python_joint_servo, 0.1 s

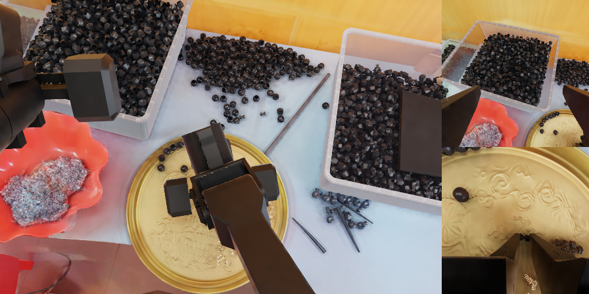R joints 33 102 57 -26 4 11, 319 39 17, 32 12 -94, 36 -93 1, 8. L joints 16 73 84 -52 1 2, 341 243 316, 73 19 -65, 24 -97 -1, 86. Camera 166 6 657, 34 7 -94, 20 -98 0
right.servo_j([0.575, 1.780, 1.002, -0.452, 0.075, 0.190])
right.gripper.move(0.008)
left.servo_j([0.278, 1.275, 1.460, -0.899, 0.018, 0.026])
left.gripper.move(0.086)

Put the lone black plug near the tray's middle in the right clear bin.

right.servo_j([0.576, 1.755, 1.021, -0.494, 0.076, 0.192])
right.gripper.move(0.001)
